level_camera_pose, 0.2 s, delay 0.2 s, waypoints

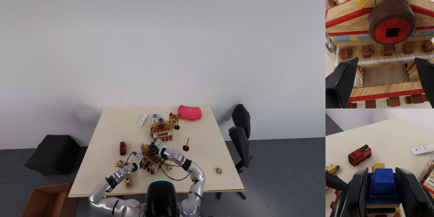R -78 802 428, -81 25 53, 54 -1 84, 31. L -113 892 370, 57 50 66, 77 -2 -64, 66. Camera 1004, 0 72 70, 100 -1 0
R481700357419525553554499584031 L472723343557550566577498436066

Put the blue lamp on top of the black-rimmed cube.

R480702357419525553554499584000 L469723344551551569580502440067
